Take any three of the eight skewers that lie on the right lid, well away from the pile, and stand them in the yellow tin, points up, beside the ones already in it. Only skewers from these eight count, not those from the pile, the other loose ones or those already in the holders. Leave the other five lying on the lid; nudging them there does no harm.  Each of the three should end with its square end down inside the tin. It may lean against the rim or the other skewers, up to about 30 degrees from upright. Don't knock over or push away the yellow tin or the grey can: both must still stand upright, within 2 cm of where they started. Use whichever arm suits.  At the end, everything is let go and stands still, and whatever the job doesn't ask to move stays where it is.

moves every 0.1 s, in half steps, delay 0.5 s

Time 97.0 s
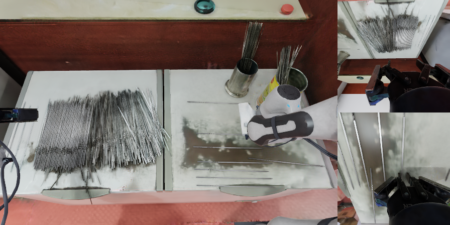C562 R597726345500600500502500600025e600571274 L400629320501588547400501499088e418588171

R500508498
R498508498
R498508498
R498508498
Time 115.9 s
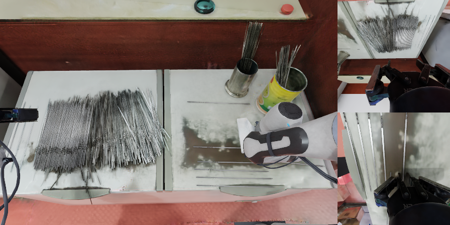C562 R592725328499600500501500600025e593566264 L400629320501588547400501499088e418588171

R498504500
R498504500
R498504498
R498504498
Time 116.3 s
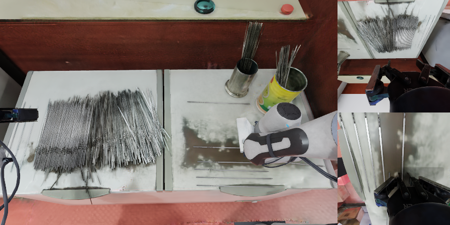C562 R592726329500600501502499600025e593567265 L400629320501588547400501499088e418588171

R498504498
R498504498
R498504498
R498504498
R498504498
R498502498498500500495
R498502498498500500495
R498502498498500500485
R498502494498500500490
R498502494498500500480
R501502492498500500490
R501502490498500500490
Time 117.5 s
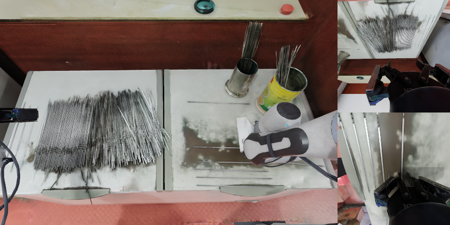C562 R592726329500600501502499600021e593567266 L400629320501588547400501499088e418588171

R501502490
R501482490
R501462490
R504422496498498496498
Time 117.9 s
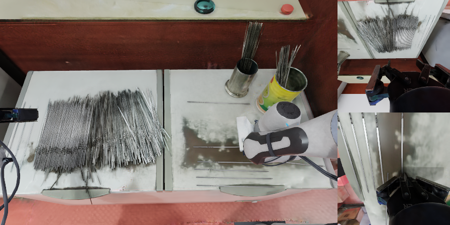C562 R592726330500600501502499600003e593567266 L400629320501588547400501499088e418588171

R508380503499494492498
R513344523505486478498
R511362521507488480498
R513356523512484471498
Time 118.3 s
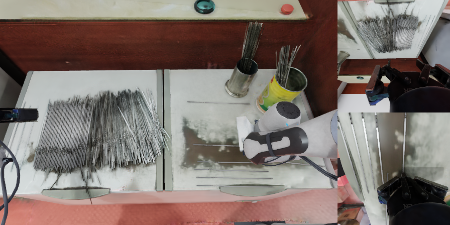C562 R592726330500600501503499600003e593566264 L400629320501588547400501499088e418588171

R519362523513482461498
R524358534511480453498
R527352542513480449498
R531348548514480447498
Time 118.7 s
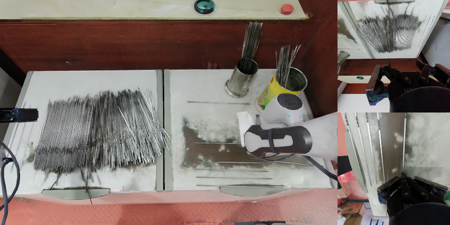C562 R593714332506600499499501600003e590564256 L400629320501588547400501499088e418588171

R533348548514480447498
R535348548514480447498
R533348546514480447498
R531348544514480445498
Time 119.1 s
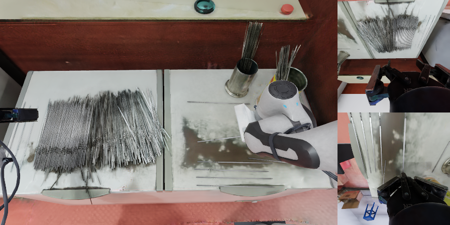C562 R595698337524597505488498599003e585562243 L400629320501588547400501499088e418588171

R529346540514480445498
R528344538512480445498
R526344536512480445498
R524342534514480445498
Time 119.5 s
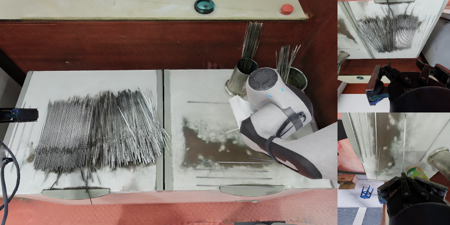C562 R597680346546588514476497597003e581561236 L400629320501588547400501499088e418588171

R524344534514480445498
R524344532512480445498
R524344530512480445498
R524342530512482445498
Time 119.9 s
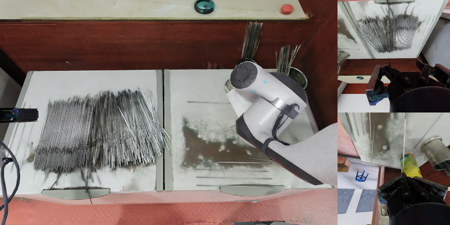C562 R600662354564572526463500593003e578562232 L400629320501588547400501499088e418588171

R526344532510482443498
R526344532510482443498
R528346536508482442498
R529348540508482442498
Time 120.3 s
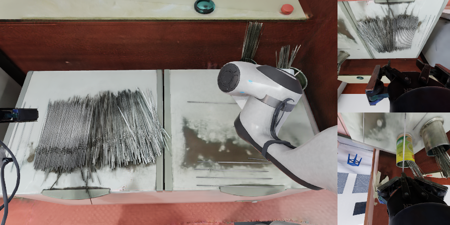C562 R602643362576553538453504588003e576562229 L400629320501588547400501499088e418588171

R539352553505486448498
R546356567503488454498
R549388573500494470498
R549424581497498482498
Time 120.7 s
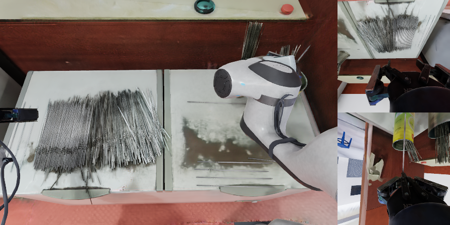C562 R605625370581530550445511583003e574563228 L400629320501588547400501499088e418588171

R541454575495500490498
R539488575494500494498
R541510573494500496498
R534512556496502496498
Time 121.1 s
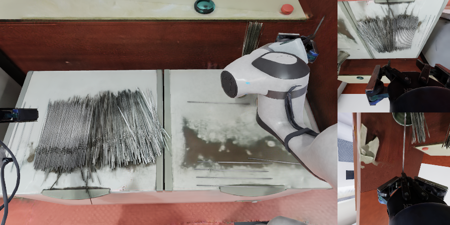C562 R611607379581509558442519579003e574563231 L400629320501588547400501499088e418588171

R528526538
R521536521
R512548501502504494498
R509558487502504494498
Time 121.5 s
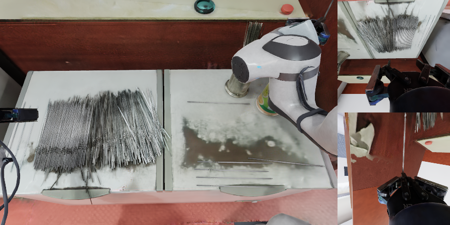C562 R617606390581508559441522578003e578562240 L400629320501588547400501499088e418588171

R505552478502504494498
R504554470504504494498
R504556468505504492498
R504548468505504492498
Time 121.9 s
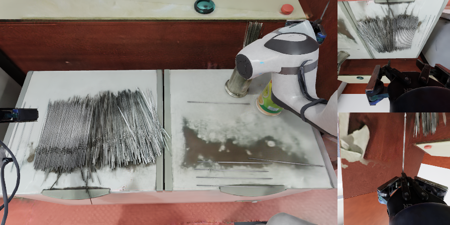C562 R621615396580510559441523577003e583562249 L400629320501588547400501499088e418588171

R504554468503502492498
R504558470503502492498
R504550472503502492498
R504554472505504492498
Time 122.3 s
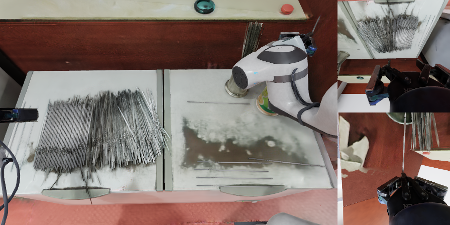C562 R622628394581510558441522578003e586563254 L400629320501588547400501499088e418588171

R504552474505504492498
R502548474505504492498
R501526480502502494498
R503516482502502494498
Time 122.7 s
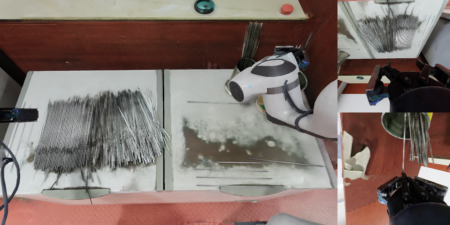C562 R623641391580510559441523577003e588564258 L400629320501588547400501499088e418588171

R505506482503502492498
R505502482505504492498
R505502482505504492498
R505498486505502492498
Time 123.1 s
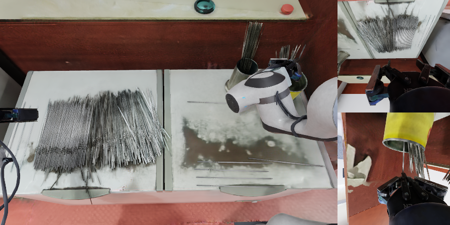C562 R623653389581510558441522578003e591566264 L400629320501588547400501499088e418588171

R505494488505502492498
R507492488506502494498
R507490488506502494498
R505490488506502494498
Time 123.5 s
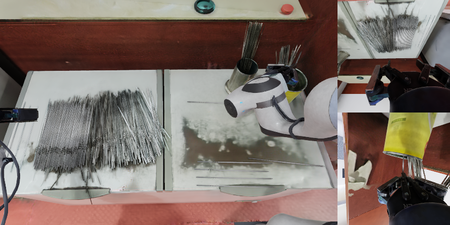C562 R623658387581510558441523578003e592567267 L400629320501588547400501499088e418588171

R505486488504502494498
R505482490504502494498
R507480490504502494498
R507478490504502494498
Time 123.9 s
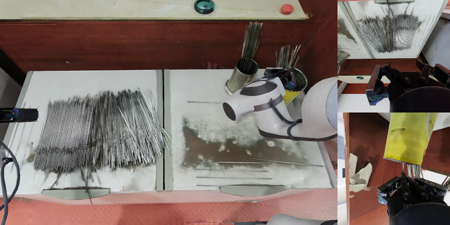C562 R623662387581510558441523577003e593568269 L400629320501588547400501499088e418588171

R507478490504504494498
R507478488504504494498
R507478490504502494498
R505482492
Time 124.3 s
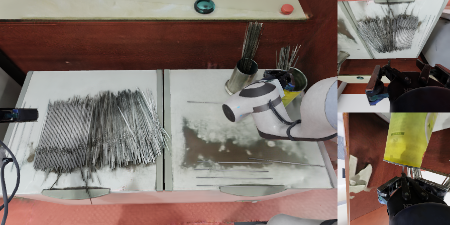C562 R623663387581510558441523577003e594569270 L400629320501588547400501499088e418588171

R502486494
R500488496
R500488496
R498490496
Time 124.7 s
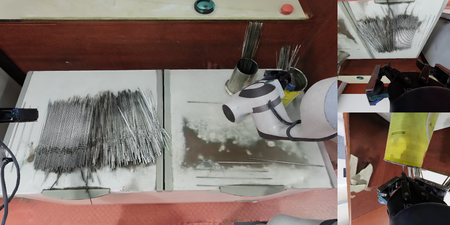C562 R623662386581508558442523578003e594569270 L400629320501588547400501499088e418588171

R498490496
R498494496
R498496498
hold
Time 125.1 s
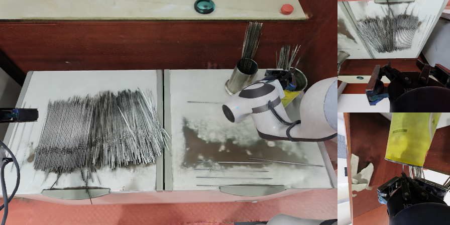C562 R624661386582507557443522579003e594569270 L400629320501588547400501499088e418588171

hold
hold
R500504502
R500504502
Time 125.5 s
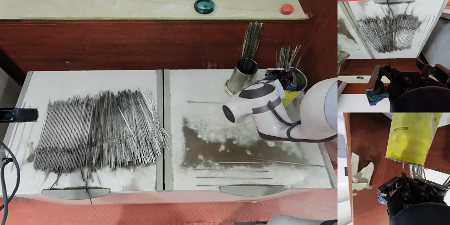C562 R624660385582506558443523579003e593568269 L400629320501588547400501499088e418588171

R500504502
hold
hold
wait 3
R502500500498502500523
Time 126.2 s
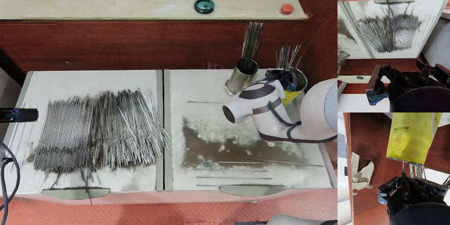C562 R624660385581506558442523579003e593568269 L400629320501588547400501499088e418588171

R500500500498502500523
R485496481498502500523
R470494462498502500511
R466494432497506508500
R468494406497510516500
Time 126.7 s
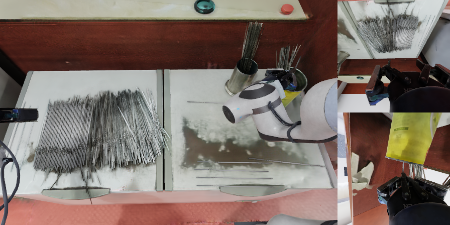C562 R624660385581506558442523578003e593568269 L400629320501588547400501499088e418588171

R477488400499512520500
R491488393498516528500
R503494390500520536500
R506494416500516528500
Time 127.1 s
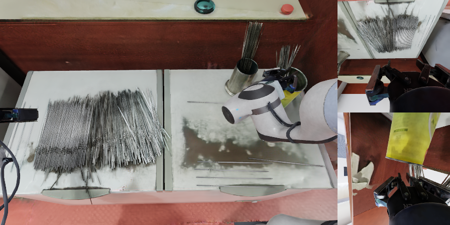C562 R622661383581508558442523578025e591567266 L400629320501588547400501499088e418588171

R518500417500518530500
R528510414496522534500
R525512431496518528500
R527514432494518530500
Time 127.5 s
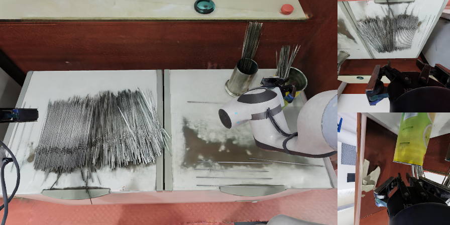C562 R619662370583522552445517582025e585564255 L400629320501588547400501499088e418588171

R529522426494520536500
R522520439494516528500
R526522436494518532500
R529532430494520536500
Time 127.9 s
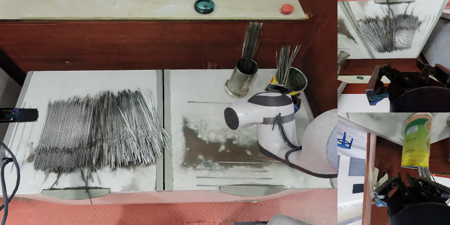C562 R621664359582536544450509586025e579562242 L400629320501588547400501499088e418588171

R522526445494516530500
R528530444494516532500
R530538440494520536500
R523532451494516530500
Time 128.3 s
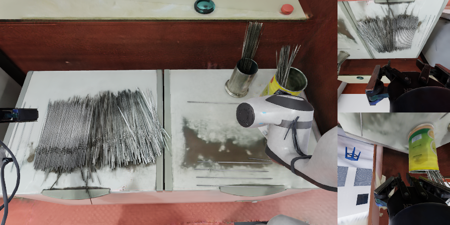C562 R625668351579549537456503590025e578562235 L400629320501588547400501499088e418588171

R530538448494516532500
R532546444493518538500
R525536454494516530500
R531542452494518534500
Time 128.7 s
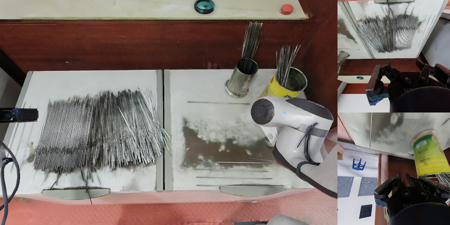C562 R629673343572563528464499593025e578562231 L400629320501588547400501499088e418588171

R533550450493520538500
R525542460494514530500
R531552456492516534500
R531566452491518540500
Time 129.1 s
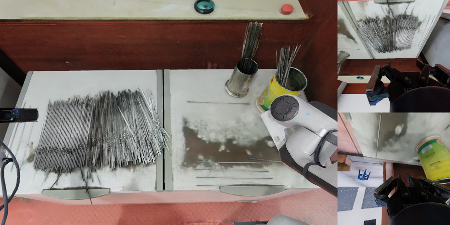C562 R634680337562575521473495596025e580562230 L400629320501588547400501499088e418588171

R524558464492514534500
R529568462492516538500
R529576458489520541500
R522564467490516533500
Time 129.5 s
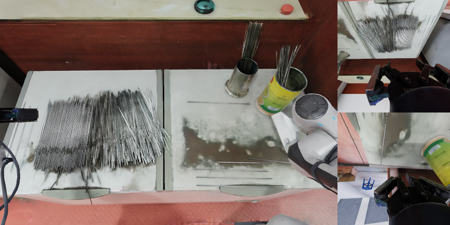C562 R638685331552584516482493598025e583562230 L400629320501588547400501499088e418588171

R524570466490516537500
R522576463489518541500
R516564473490512533500
R522570471490512533500
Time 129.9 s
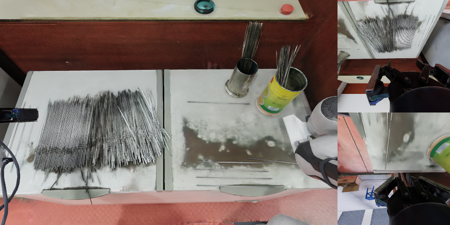C562 R643691324537592511492492599025e587561231 L400629320501588547400501499088e418588171

R522574473490514533500
R520572475490514531500
R519572479490510523500
R515568487491506515500
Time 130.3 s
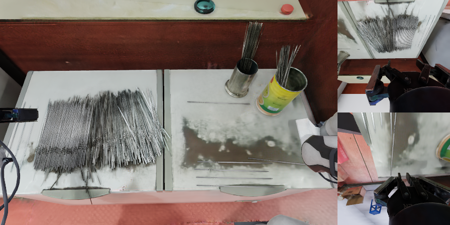C562 R646699318520598506501494600025e593561236 L400629320501588547400501499088e418588171

R509564491493502512500
R506556494493502510500
R504548494493500508500
R506542496494500506500
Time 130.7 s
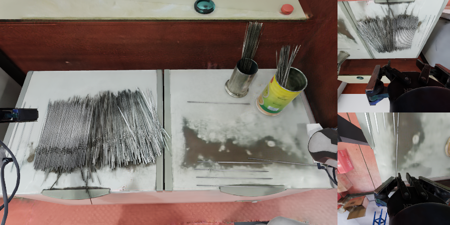C562 R649707313507600503509496599025e598562242 L400629320501588547400501499088e418588171

R504538496496500506500
R504538496496500506500
R504538494496500506500
R504536494494500506500
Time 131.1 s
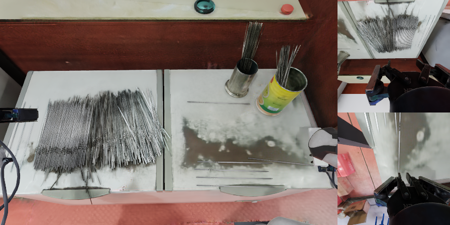C562 R650713311503600502511497599025e601563248 L400629320501588547400501499088e418588171

R504530496494500506500
R502526498494500506500
R502522498496500504500
R502520498496500504500
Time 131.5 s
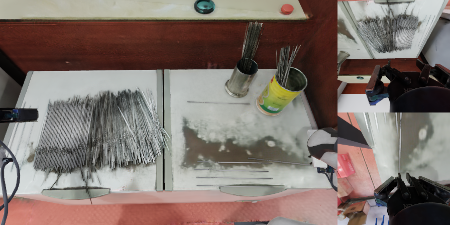C562 R651716311502600503511497599025e603564251 L400629320501588547400501499088e418588171

R500518498496500504500
R500518498496500504500
R500518498496500504500
R500514500
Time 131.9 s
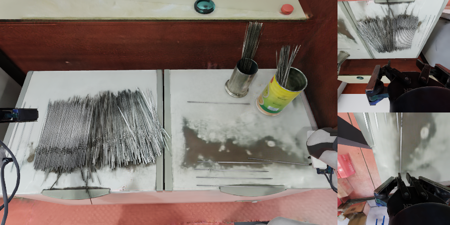C562 R651717311502600502511498599025e603564253 L400629320501588547400501499088e418588171

R500508500
hold
hold
R498494500
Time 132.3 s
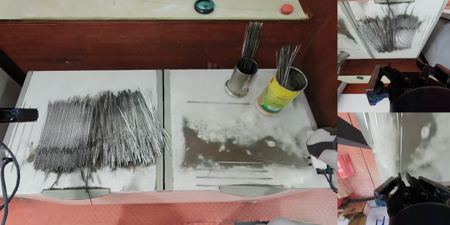C562 R651719310501600501512498599025e604565255 L400629320501588547400501499088e418588171

R498494498
R496494498
R496494498
R496494498
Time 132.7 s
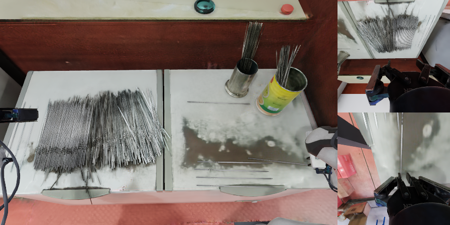C562 R652720311501600500511500599025e605565257 L400629320501588547400501499088e418588171

R496494500
R498494500
R498494500
R498506500
R500514500
R500522498
R500528498
R500534498
R500534500
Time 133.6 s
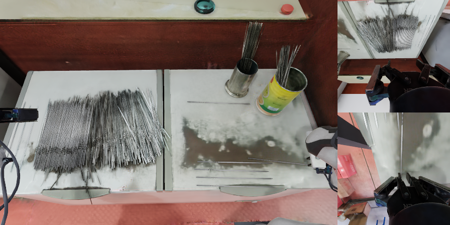C562 R652720311500600500512500599025e605565257 L400629320501588547400501499088e418588171

R502536502
R502534504
R504532504
R504530504
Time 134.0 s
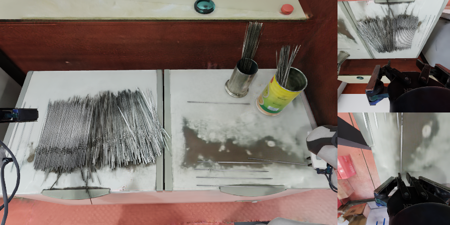C562 R651721310499600501512499599025e605565257 L400629320501588547400501499088e418588171

R506528504
R506528504
R506526504
R506526504
